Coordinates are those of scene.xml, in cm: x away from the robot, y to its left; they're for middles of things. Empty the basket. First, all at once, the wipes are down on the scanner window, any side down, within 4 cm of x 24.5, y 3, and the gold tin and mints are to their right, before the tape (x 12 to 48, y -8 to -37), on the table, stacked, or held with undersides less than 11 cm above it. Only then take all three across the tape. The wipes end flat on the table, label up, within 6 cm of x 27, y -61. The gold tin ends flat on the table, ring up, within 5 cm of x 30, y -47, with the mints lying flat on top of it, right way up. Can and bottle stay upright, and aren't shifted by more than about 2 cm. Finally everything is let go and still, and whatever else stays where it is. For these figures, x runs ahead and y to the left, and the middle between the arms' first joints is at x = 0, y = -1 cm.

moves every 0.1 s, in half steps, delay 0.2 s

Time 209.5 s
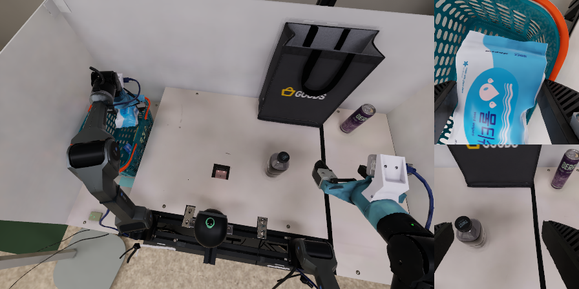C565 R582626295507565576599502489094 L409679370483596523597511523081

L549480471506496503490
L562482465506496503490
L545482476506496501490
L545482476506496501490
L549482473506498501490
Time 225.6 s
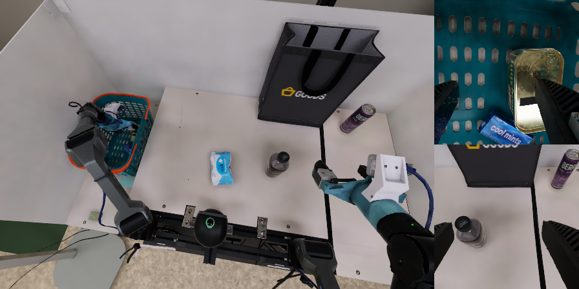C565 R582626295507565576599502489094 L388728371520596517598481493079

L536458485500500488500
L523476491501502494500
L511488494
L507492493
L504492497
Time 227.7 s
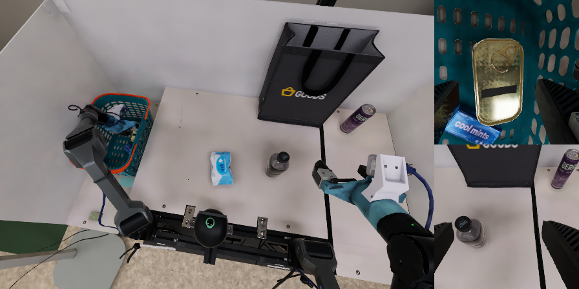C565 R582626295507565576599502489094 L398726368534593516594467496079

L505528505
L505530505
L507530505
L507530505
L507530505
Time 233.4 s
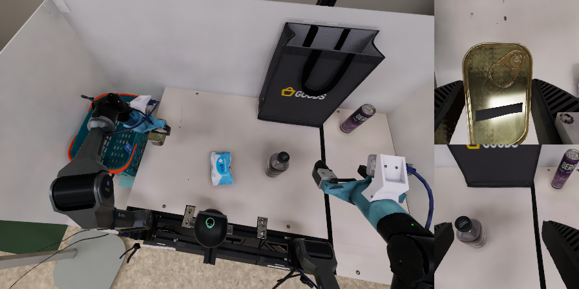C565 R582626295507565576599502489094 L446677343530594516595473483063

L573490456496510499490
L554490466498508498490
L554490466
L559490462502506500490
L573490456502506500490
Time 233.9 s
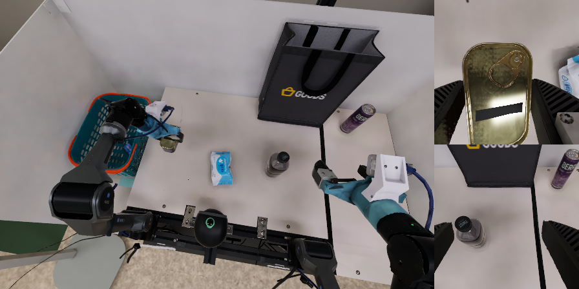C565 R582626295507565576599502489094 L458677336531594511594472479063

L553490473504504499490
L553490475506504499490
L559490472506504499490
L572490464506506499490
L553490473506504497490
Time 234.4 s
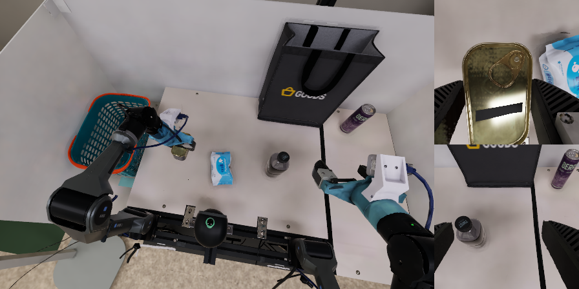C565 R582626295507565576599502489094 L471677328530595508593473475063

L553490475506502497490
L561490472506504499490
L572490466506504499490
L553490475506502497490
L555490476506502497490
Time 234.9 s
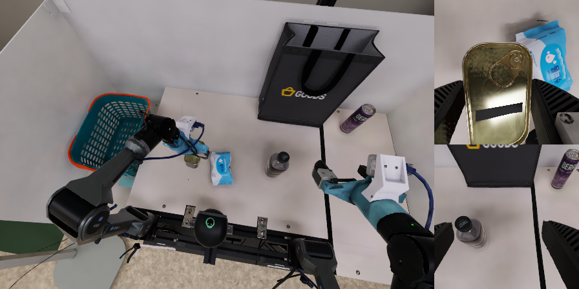C565 R582626295507565576599502489094 L483678320529596506592474470063

L563490473506504497490
L574492468506506497490
L558490480505504495490
L560488482505504495490
L568488479506504497490
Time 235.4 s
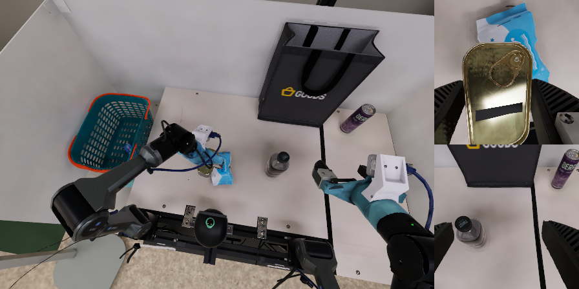C565 R582626295507565576599502489094 L495678311528596506591476467063

L581488471506504497490
L562488481505504495490
L562488481505504495490
L567488477505504495490
L581488469505506495490
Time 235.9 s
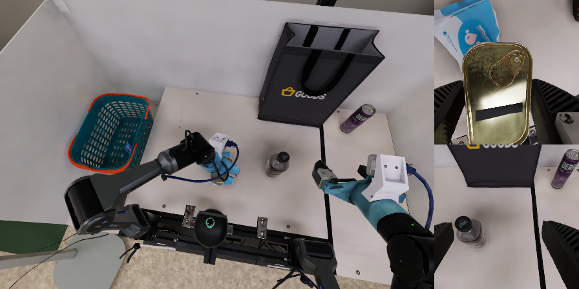C565 R582626295507565576599502489094 L507679305527596505590477464063

L564488479505504495490
L564488479505504495490
L569488476505504495490
L580488467505506495490
L561486476503506495490
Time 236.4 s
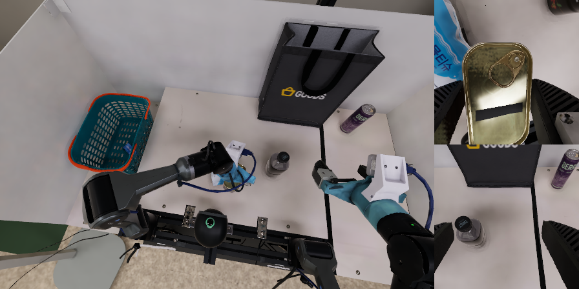C565 R582626295507565576599502489094 L520680298526596505589478460063

L559492476503506495490
L563498473504506497490
L572504466502506498490
L553500475
L529520488
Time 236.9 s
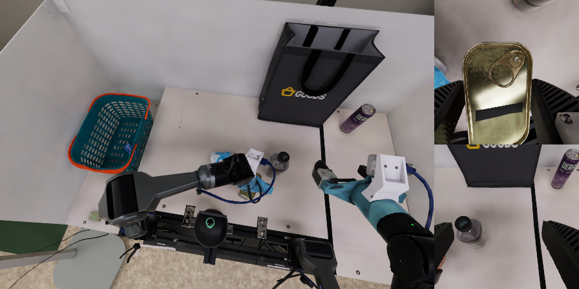C565 R582626295507565576599502489094 L533681291526596506587479456063

L510536501
L509544505
L509544505
L511528505503502495490
L511518505503502494490
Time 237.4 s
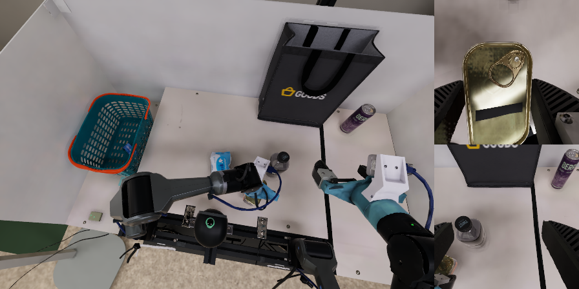C565 R582626295507565576599502489094 L537689288525597505587480455063

L511512505503502494490
L509512505503502494490
L508510503503502495490
L506510503
L506508503
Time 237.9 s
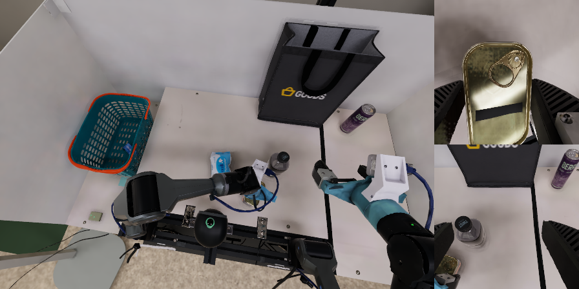C565 R582626295507565576599502489094 L537695288526597505587479455063

L507508505
L509504505
L507500505
L505500503
hold
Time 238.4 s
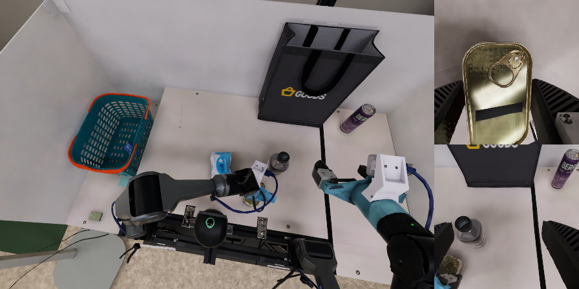C565 R582626295507565576599502489094 L538698288526596506587479455063

hold
hold
hold
L498500502500500498520
L498500500500500500520
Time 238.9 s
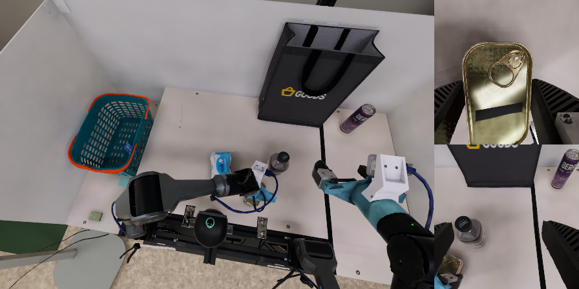C565 R582626295507565576599502489094 L538698289527596506587478455063

L498500500500500500516
hold
hold
hold
hold
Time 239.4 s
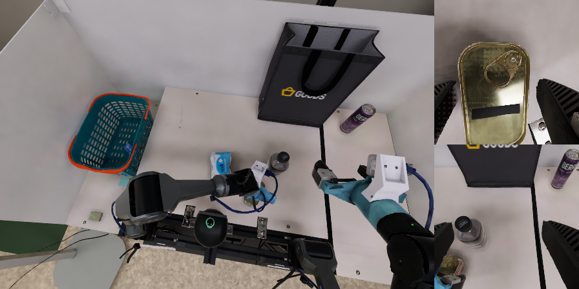C565 R582626295507565576599502489094 L539698289528596506586478455081

L492476499
L486454498
L477416497
L473388496
L455412510500492502500
L433450525501484504500
L418484535501478506500
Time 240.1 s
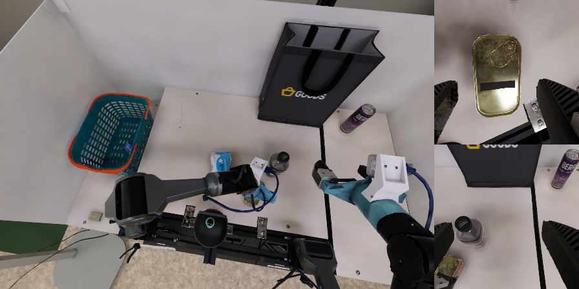C565 R582626295507565576599502489094 L535685288528596506586477454081

L433502529499482506500
L433504527499482506500
L427502530499480506500
L418500533499478506500
L437500527501482504500
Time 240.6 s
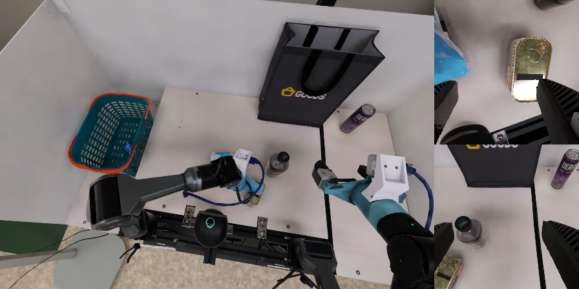C565 R582626295507565576599502489094 L522680293526596510591479463081

L435500527501482506500
L429500530499480506500
L418500533499476506500
L435502525499482506500
L435502525499482506500
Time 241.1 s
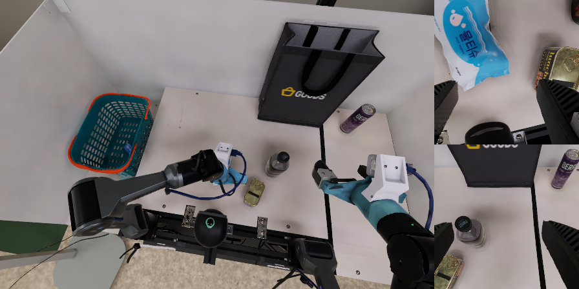C565 R582626295507565576599502489094 L509680300523596513595481475081

L427502528499480506500
L416502532499478506500
L435502523499484506500
L435502523499484506500
L427502526499484506500
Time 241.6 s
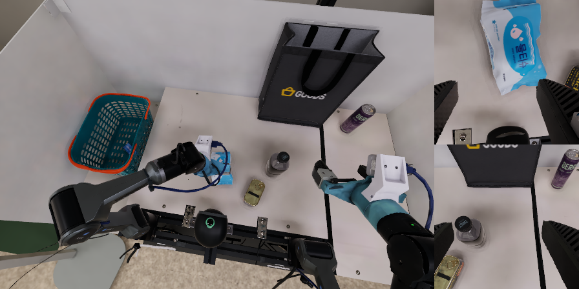C565 R582626295507565576599502489094 L495679306519597517598483489081

L415500530499480506500
L434502521499486506500
L436502519499486506500
L429502524499484506500
L417502529497480506500
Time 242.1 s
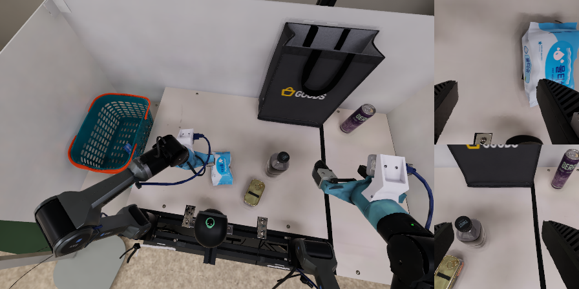C565 R582626295507565576599502489094 L482679312515597519599485501081

L436502521497484505500
L436502519497486505500
L430502520497484505500
L421502525495480505500
L441502514494484503500
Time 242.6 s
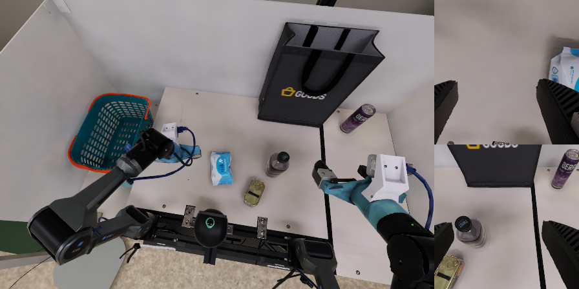C565 R582626295507565576599502489094 L468679318510597522598487512081

L442502516494486503500
L436500521496484503500
L425500526496480503500
L446500521496484501500
L447500523494484501500
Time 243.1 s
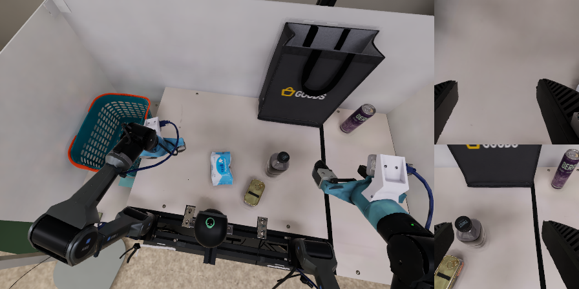C565 R582626295507565576599502489094 L453679324504597522597491524081

L441500526494484501500
L430500532494480501500
L449502523494486501500
L447502523494484501500
L439502526494482501500
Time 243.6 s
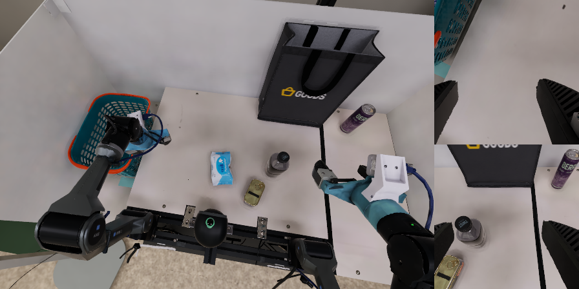C565 R582626295507565576599502489094 L439678329499598522593493536081

L425502530494478501500
L445502524496484501500
L445502524496486501500
L437502527496484501500
L426502532494480501500
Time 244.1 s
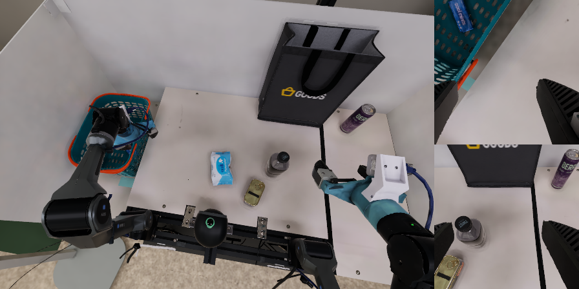C565 R582626295507565576599502489094 L426678335495598520588495548081

L445502524494484501500
L443502524494484501500
L435502525494482503500
L421502529494480503500
L438502521496484503500
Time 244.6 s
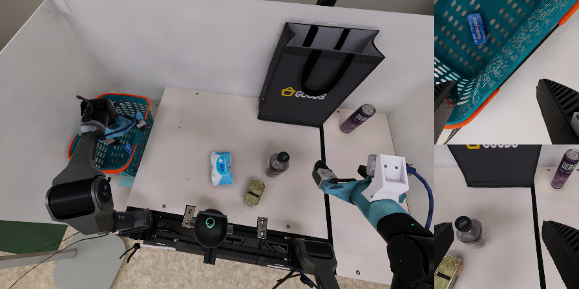C565 R582626295507565576599502489094 L414678341492598518582496557081

L440512520496484501500
L435522523496482501500
L425528530494480501500
L442522522496484503500
L460540516498488502500
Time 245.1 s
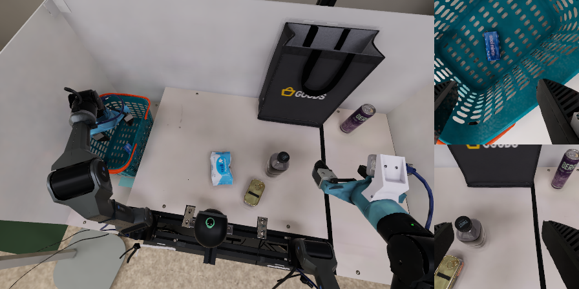C565 R582626295507565576599502489094 L400680347489598516575498566081

L471560512498490500500
L474580514500490500500
L481566507498492500500
L486570504498494500500
L492576503
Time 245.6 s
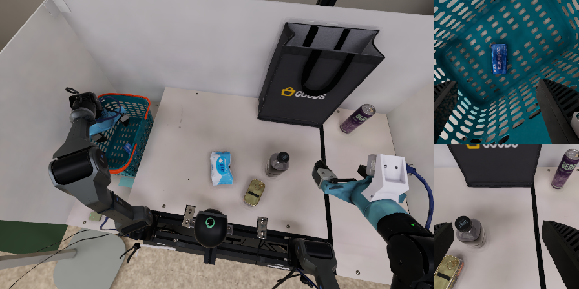C565 R582626295507565576599502489094 L393690350487598513570500571081

L494586503
L496572499
L496560499
L494552501
L494550501
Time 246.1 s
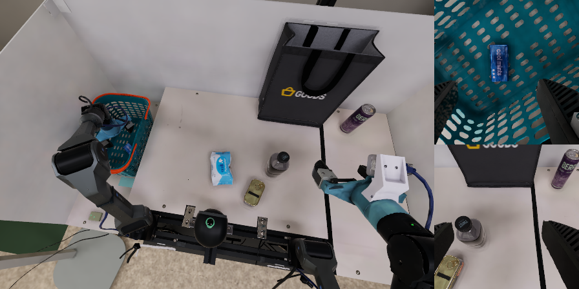C565 R582626295507565576599502489094 L393704350486598512570501572081

L496546499
L496538499
L496532499
L496528499
L496528499
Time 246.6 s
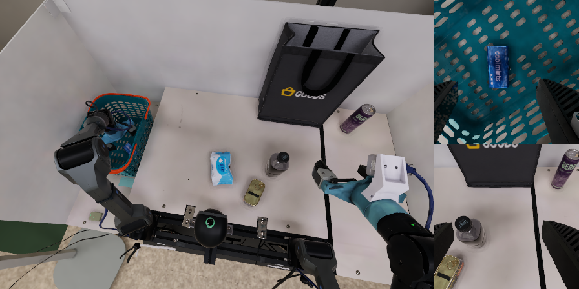C565 R582626295507565576599502489094 L392711350486598513570501572081

L497528496
L497528496
L497522496
L497516496
L497512496
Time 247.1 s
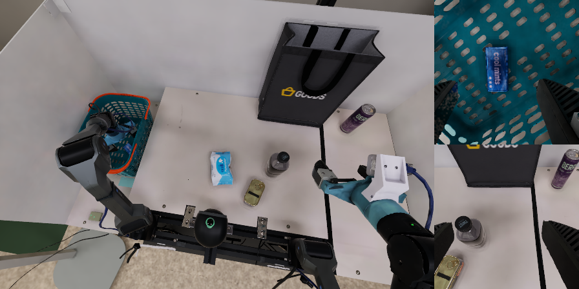C565 R582626295507565576599502489094 L392715350486598513570501572081

L497510496
L497510496
L497510496
L497508496
L498506498
hold
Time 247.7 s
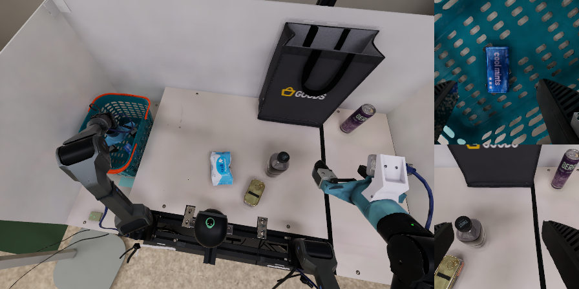C565 R582626295507565576599502489094 L392716350486598512569501572081

hold
hold
hold
L498512500500500500471
L496526501500500500471
L494550499500500500484
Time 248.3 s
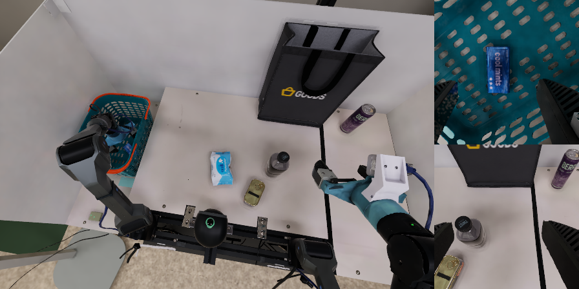C565 R582626295507565576599502489094 L392717350486598512569501573075

L492562499
L494548499
L494542501
L494538503
L494536503
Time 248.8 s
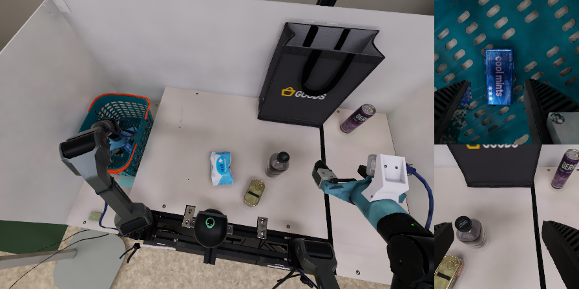C565 R582626295507565576599502489094 L391727349486598512569501573053

L496528503
L498522502
L498520502
L498518502
L498516502
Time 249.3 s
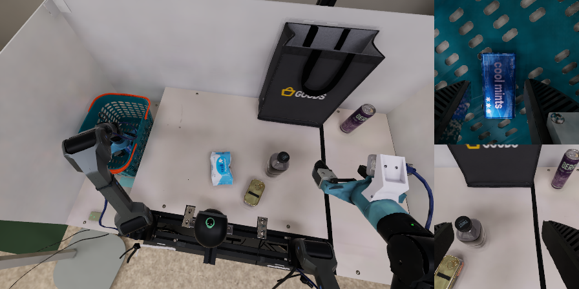C565 R582626295507565576599502489094 L390733349486598512569501573053

L498516502
L498516502
L498512502
L498506502
hold
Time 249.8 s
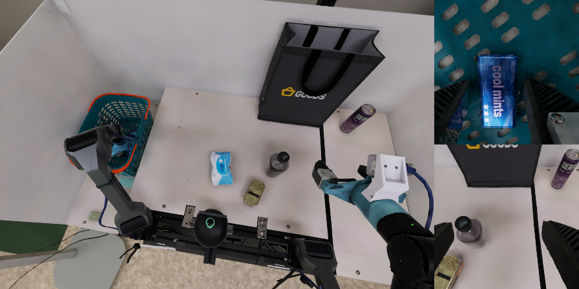C565 R582626295507565576599502489094 L390737349486598512569501573053

hold
hold
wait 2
L500500502500500500460
L498500502500500500460
L498500502500500500461
